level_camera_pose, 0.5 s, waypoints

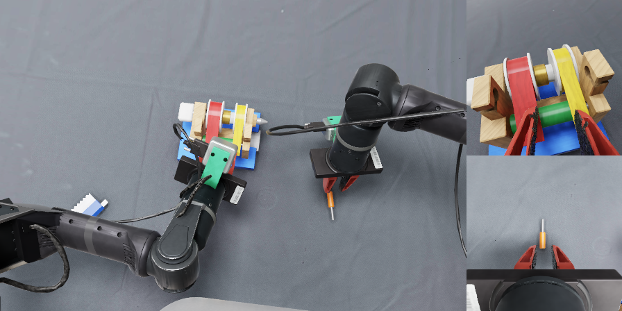R 175 866 141, -5 92 -38, -99 -9 -10, 22. L -18 831 200, 27 53 80, 92 10 -37, 29. Camera 921, 0 97 22, 100 0 0
R544716285495592462401491490022 L495708300527553580592510463029

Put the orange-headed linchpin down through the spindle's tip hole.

L495705300527552581592510462029
